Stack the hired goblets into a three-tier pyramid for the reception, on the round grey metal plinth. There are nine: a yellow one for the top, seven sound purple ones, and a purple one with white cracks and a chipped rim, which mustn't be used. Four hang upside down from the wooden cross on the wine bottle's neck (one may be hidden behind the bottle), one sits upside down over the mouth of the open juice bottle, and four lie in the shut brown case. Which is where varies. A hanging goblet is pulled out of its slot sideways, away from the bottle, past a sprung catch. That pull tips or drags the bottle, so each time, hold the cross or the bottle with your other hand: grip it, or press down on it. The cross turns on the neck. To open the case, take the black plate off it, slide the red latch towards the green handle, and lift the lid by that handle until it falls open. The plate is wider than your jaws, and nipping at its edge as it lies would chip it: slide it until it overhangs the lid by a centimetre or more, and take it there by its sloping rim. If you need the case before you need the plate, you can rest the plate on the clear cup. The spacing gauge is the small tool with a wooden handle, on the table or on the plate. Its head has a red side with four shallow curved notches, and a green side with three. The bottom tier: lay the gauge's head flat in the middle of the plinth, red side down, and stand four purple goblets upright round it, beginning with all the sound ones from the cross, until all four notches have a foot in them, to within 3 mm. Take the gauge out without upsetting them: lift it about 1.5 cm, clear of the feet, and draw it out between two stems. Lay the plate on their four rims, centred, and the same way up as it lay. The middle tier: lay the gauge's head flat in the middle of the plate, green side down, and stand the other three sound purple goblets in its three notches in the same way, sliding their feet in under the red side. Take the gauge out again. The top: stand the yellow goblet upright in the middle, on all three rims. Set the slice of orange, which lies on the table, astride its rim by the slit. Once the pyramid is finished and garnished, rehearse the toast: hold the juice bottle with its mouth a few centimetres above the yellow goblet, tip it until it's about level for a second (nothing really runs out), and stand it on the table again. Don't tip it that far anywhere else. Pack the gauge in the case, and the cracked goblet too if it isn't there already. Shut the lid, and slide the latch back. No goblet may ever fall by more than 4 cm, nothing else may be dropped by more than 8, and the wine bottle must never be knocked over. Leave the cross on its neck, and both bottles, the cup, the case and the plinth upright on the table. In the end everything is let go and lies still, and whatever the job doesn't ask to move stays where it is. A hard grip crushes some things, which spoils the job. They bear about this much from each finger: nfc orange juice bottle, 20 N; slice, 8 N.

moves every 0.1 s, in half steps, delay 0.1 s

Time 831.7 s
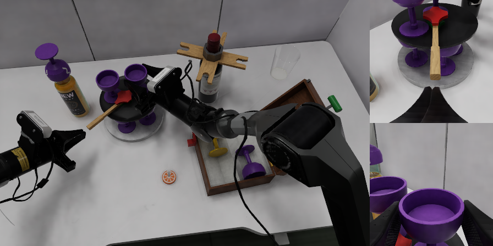C559 R468635367422499562562501578055 L438650332558548566575501433000

L508500499
L508500499
L506498501
hold
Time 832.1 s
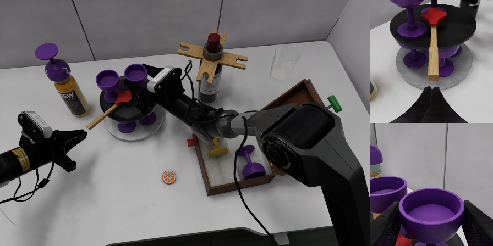C559 R468635367422499562562501578055 L439650332559547565574500433000

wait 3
L504500502
L505498507
L507498509
L507498509
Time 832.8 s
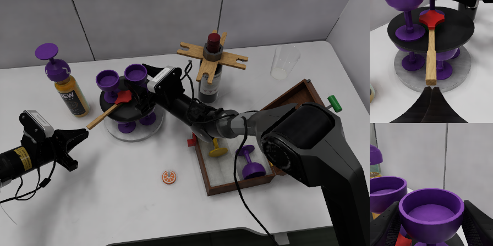C559 R468635367422499562562501578055 L440650333560546565573500432000

L505502509
L505504509
L503504508
L503506508
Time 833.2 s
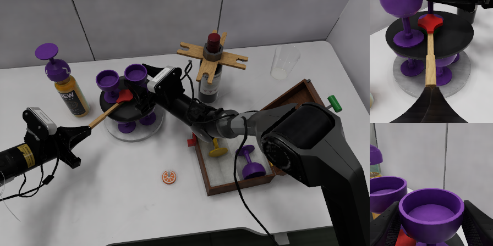C559 R468635367422499562562501578055 L442649334561545565573501432000

L503506508
L503506508
L499506506
L498506504
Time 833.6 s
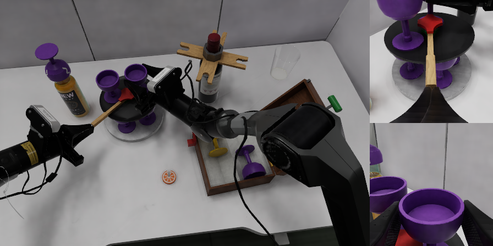C559 R468635367422499562562500578055 L443649336561546565573501432000

L498504502
L498504502
L498504502
L498504502
hold
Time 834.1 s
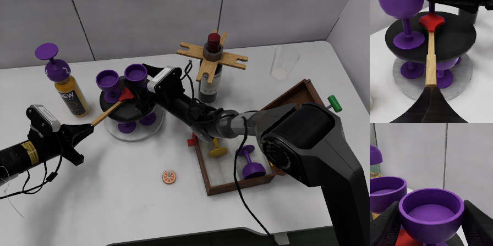C559 R468635367422499562562501578055 L443650336560546565573500432000

hold
hold
hold
hold
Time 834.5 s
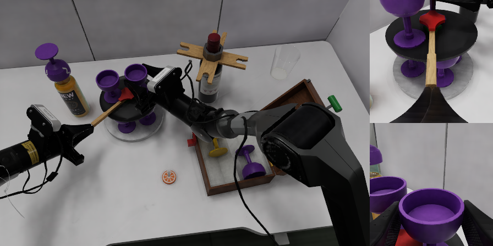C559 R468635367422499562562501578055 L443650336560547565574500432000

R500502500500500500516 L491496491500502502500
R500500500500500500516 L482492480502504504500
R500500500500500500511 L481482490511510513500
R502494500 L486472503520516522500
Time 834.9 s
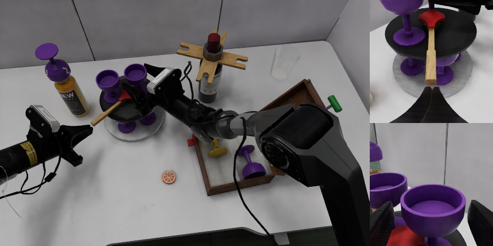C559 R468637367422500562562501578070 L441650335560548564573501432000

R512492497 L493468515526522528500
R521494492 L494470522531526533500
R532492483 L494476522531526535500
R540484476 L494480520531526535500
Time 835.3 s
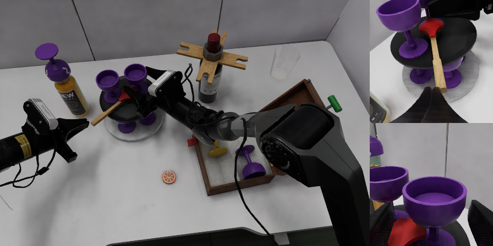C559 R469639365422502562562501578070 L440646338561547564564519425000

R547480472 L496484520531526535500
R549480470506500503500 L496486518531528535500
R528494460505494486494 L498492518531528533500
R509506451507490472494 L501496516529528533500
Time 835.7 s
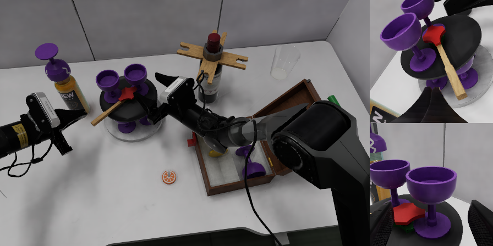C559 R476639360422503562562502578069 L439643343561547564548543423000

R497512445508486461500 L503500514529528531500
R495518443508486455500 L505500514529530531500
R497516442510484455500 L507500513530530529500
R501514444514482455500 L509500513532530527500
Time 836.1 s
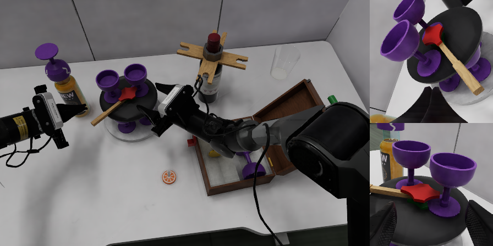C559 R477641352420516557556488582065 L439642346562547562528561426000

R505512448516482455500 L511500511532530527500
R509510451516482455500 L511500511534530525500
R512508453518482455500 L511500511534530525500
R516506455520480458500 L511500509534532525500
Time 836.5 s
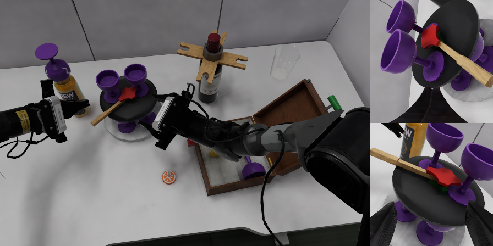C559 R477643344420532551542469585065 L440642350565546561507576436000

R520504458520480458500 L513500509534532523500
R524504460520480458500 L513500507534532523500
R528502462522482458500 L513502507536530521500
R529502465522482458500 L515504507536528519500
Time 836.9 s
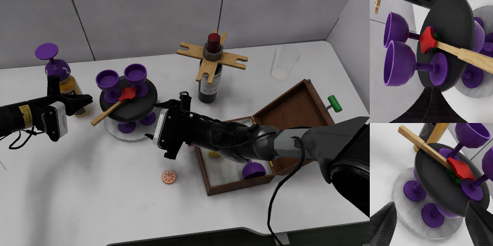C559 R480644337424545546524453585065 L442642353568543559487586451000

R531502467524480458500 L515508509539528518500
R535502469524480460500 L517508510539528518500
R537502471524480460500 L521508514527518511500
R539502473522480460500 L527510516516510505500
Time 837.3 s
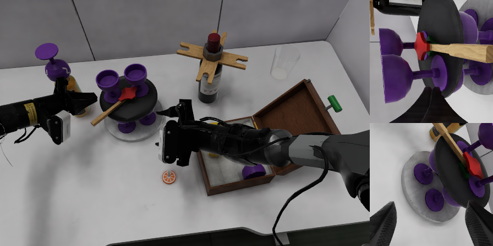C559 R485644332430556545503440580065 L444644355573540556471592472000

R542502476522480460500 L530510519506504501500
R544502476524480460500 L530512521
R546502476524480458500 L517510514
R548502478524480458500 L503508506
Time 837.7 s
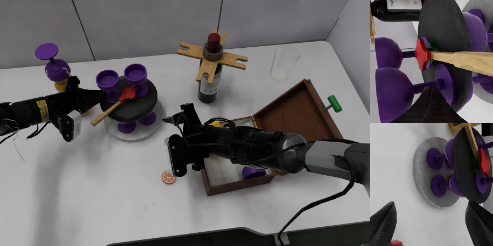C559 R491644328438565544480432571065 L449646358575538555470593477000

R550502480522482460500 L496504502
R552502481522480460500 L494502501
R554504481520480460500 L494502501
R556504483520480458500 L494502501
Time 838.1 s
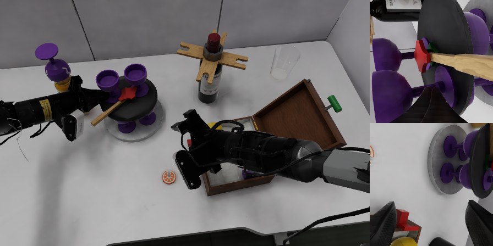C559 R498645325446571545460431561065 L450646358574538555470593477000

R556504483520478458500 L496502500
R558504483518478457500 L496502500
R558506483516480459500
R558508483516480459500
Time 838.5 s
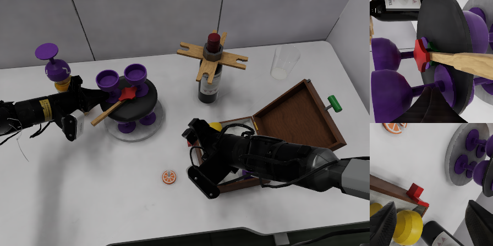C559 R506645322457577547437437546065 L450646358574538555469593477000

R558508483516478459500
R558506485516476459500
R560506485516476459500
R560508485514476457500
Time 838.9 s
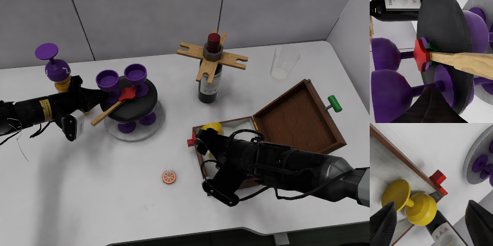C559 R515646319469581549419450531065 L450646358574538555469593478000

R560508485514476457500
R559508487512474457500
R559508487512474457500
R557510489512472457500
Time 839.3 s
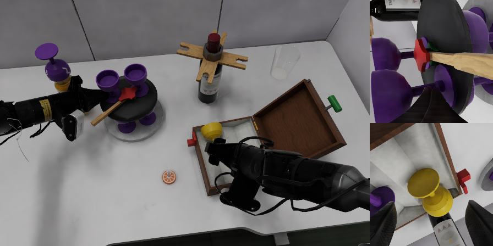C559 R522647317478583551408465518065 L450646358574538555469593478000

R557510489510472457500
R557508489510472459500
R541504494507480470500
R537504493507482472500
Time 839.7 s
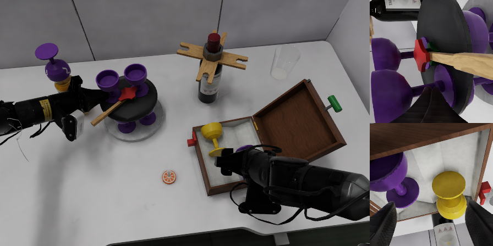C559 R531649314488585552401487499065 L450646358574538555469593478000

R535504495506484474500
R537504495507484472500
R530502497504488480500
R526502498504490482500
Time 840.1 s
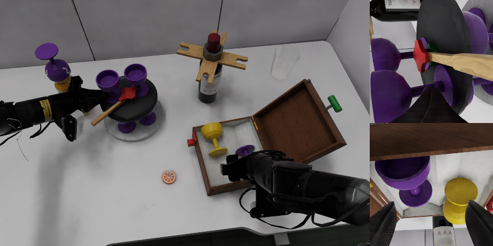C559 R534650314493584553400498491065 L450646358574538555469592477000

R526502498504490482500
R528504497504490480500
R528502497504488478500
R526502498504488480500
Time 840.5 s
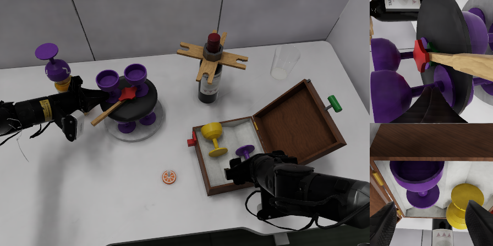C559 R537650313497584554402507484065 L450646358574538555469592477000

R522500500503492486500
R516498499503496490500
R514498501503500494500
R512498501
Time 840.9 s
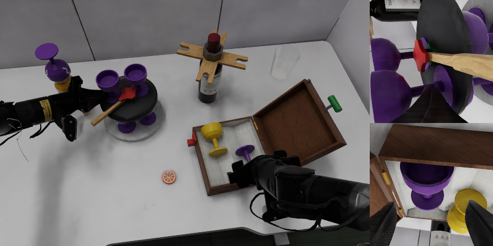C559 R539651312499584554403512480065 L450646358574538555469592477000

R512498501
R512498501
R510498501
R506500501
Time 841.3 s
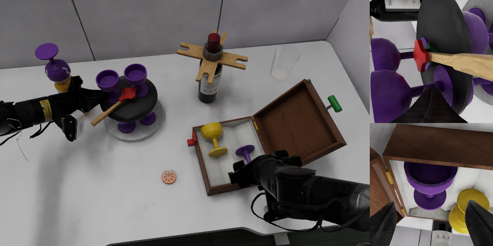C559 R540651312500584555403513480065 L450646358574538555469592477000

hold
hold
hold
hold
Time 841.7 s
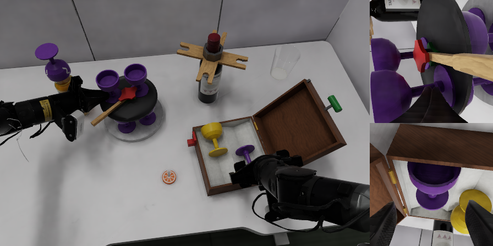C559 R540651313501583555403514480065 L450646358574538555469592477000

R502518500 L502502504
R506534501500500502500 L505504509
R502532500 L505504509
R494534499 L505502512
R492534501 L507498515
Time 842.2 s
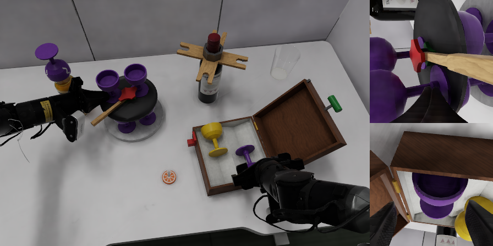C559 R542654313501583556403515480065 L450648358574539555470592476000

R494532499 L509494515
R494530499 L509494511
R494528499 L509494509
R494528497 L509494509
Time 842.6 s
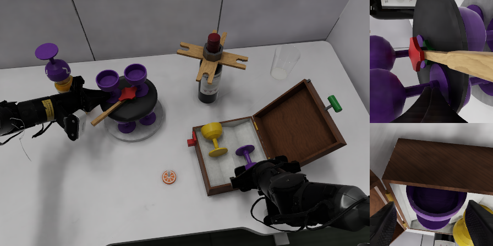C559 R542658313501583556403514480065 L450648359574539555469592477000

R494526497 L509494509
R496522498 L507494509
R496516496 L509492509
R496512496 L511492507
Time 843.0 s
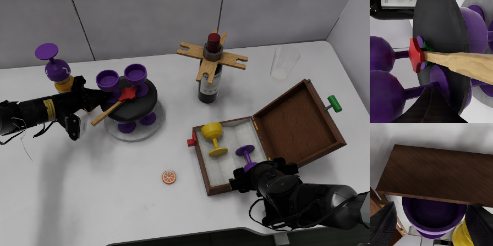C559 R541661313500582557403514480065 L451648360574539555469592477000

R496510496 L513492507
R496510496 L513492507
R496508496 L511492507
R496508496 L509492507
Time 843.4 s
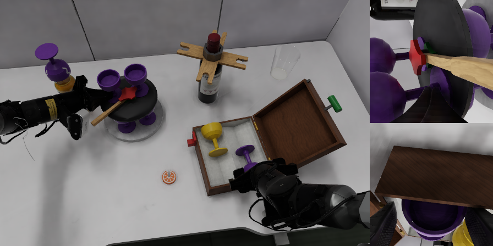C559 R541661313500583557403514480065 L452648360574539555469592476000

R496506496496498500480 L508492505
R498506496496498500480 L506492505
R502504498498498500489 L504492504
R500504498498500500490 L502494504
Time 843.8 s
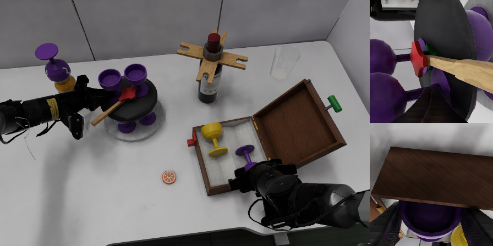C559 R541661313499583556403513479055 L453648360574539555469592477000

R502502498498500500490 L502496502
hold
hold
hold
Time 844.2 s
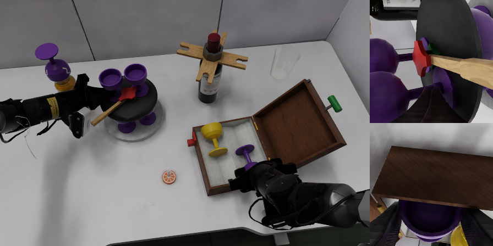C559 R541661313499583556403514479055 L453647361574538555469592477000

hold
hold
hold
L502500500
L504500498
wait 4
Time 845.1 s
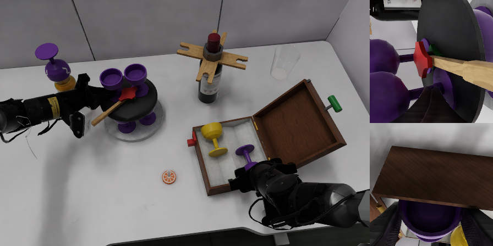C559 R541661313499583556403514478055 L453647361574538556470592477000

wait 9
R502490500 L492496495
R500478500 L487492491
R500462502 L479486484
R498450504 L474480480
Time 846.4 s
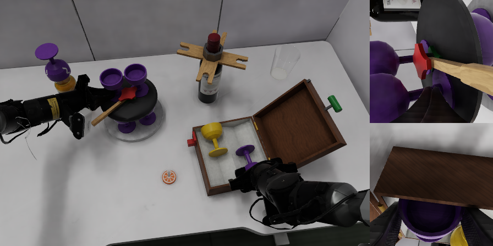C559 R541661313499584554403514478055 L453647360574538556469592477000

R497430508 L466472473498502498500
R499416510506504503490 L463466468496502496500
R501414512506504501490 L467470471483494486500
R503420512504504500490 L474476474474488480500
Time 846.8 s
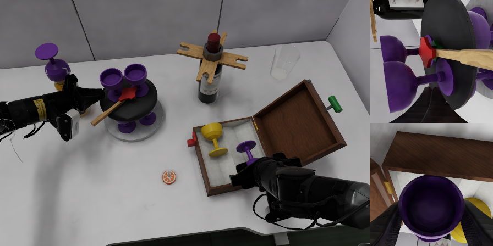C559 R540653313499585553403513477055 L447643357573539556470592476000

R488438517505514512490 L482482478466482475500
R474452522506526523490 L486484483464480473500
R463460527507536533490 L485486485465478471500
R459464528505540535490 L483488484465478471500
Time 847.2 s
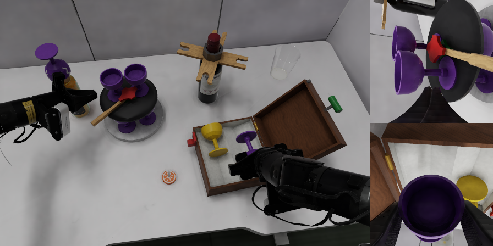C559 R539646314498584554402509481055 L445640354572539557483590461000

R457468528505538537490 L483490484465478471500
R455468530505538537490 L483488486465478471500
R453468530505536539490 L483488486465478471500
R451466530505536539490 L483488486465476469500
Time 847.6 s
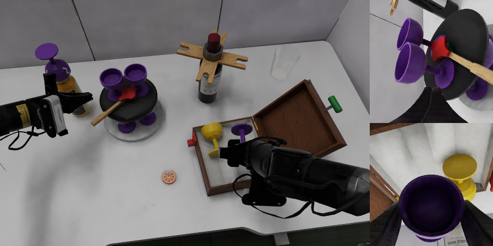C559 R533643318495584555401490506055 L443638351571539559504581441000

R447464529505534539490 L483490486465476469500
R447464529504534541490 L483490486465478469500
R447464529504534541490 L483488486465476469500
R445464529504534541490 L485488487467476469500
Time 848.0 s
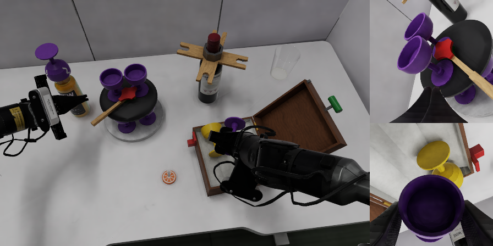C559 R527642321491583555406475523055 L441637349569540560522568430000

R445462529502534540490 L485490485467478469500
R445462527502532542490 L483490486467476469500
R445462527502532542490 L483490486467476469500
R445462525502532542490 L485490487467476469500
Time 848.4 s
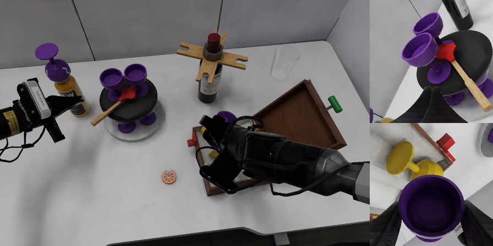C559 R519640325486581557421456542055 L439635346568540562543547423000

R445462527500532542490 L485492487467476469500
R444462525500532544490 L483492486467476469500
R444462525500532544490 L483492486467476469500
R444460523498532544490 L483492486467476469500
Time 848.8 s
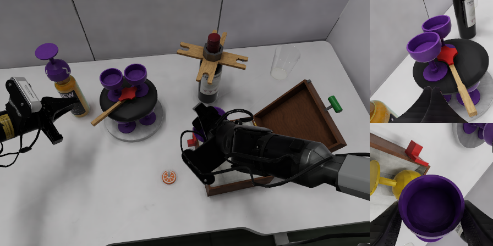C559 R512638329481579558440444557055 L437633344566540563559524423000

R445460525498532544490 L487496491478484478500
R446460523498530544490 L492500495487490489500
R446460521498532544490 L494500499496496496500
R446460521496530544490 L496500500
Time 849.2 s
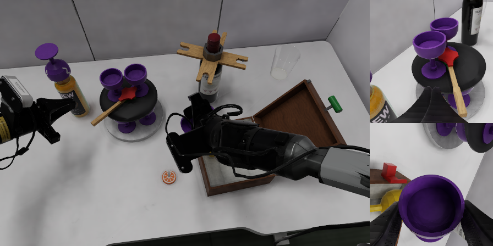C559 R505637332476577559463436568055 L436632342565540565567509426000

R444458521496530544490 L496500500
R444458521496530546490 L496500500
R446460519494530546490 L496498502
R446460519494530546490
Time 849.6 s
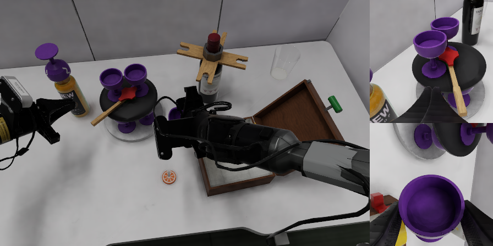C559 R499636335472575560486435575055 L436632342565540565568509427000

R446458519494528546490
R446458517494528546490
R446458517494528546490
R446458517494528546490
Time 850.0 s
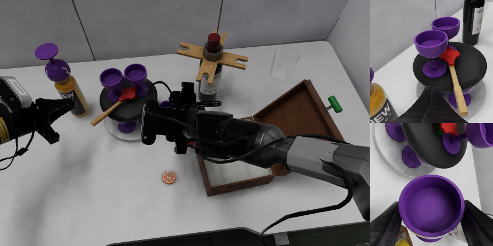C559 R491635338467572561515440579055 L436632342565540565568509427000

R446458517492526545490
R446456515492526545490
R446456515492526545490
R447458513490526547490
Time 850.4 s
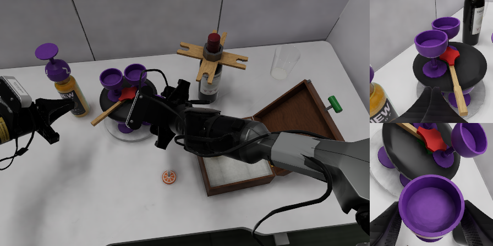C559 R485634340462569562539451578055 L436632342565540565568508427000

R447458513490526547490
R447456511490526547490
R449456511488524545490
R449456511488524545490
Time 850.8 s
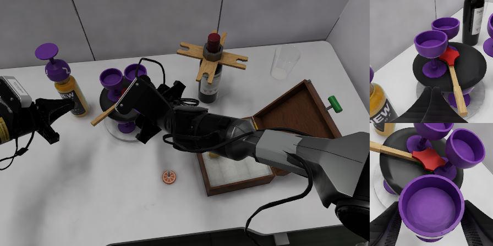C559 R478633342458566563560468573055 L436632342565540565568508427000

R449456511488524545490
R449458507486526547490
R455468508488520541490
R463474509493514533490
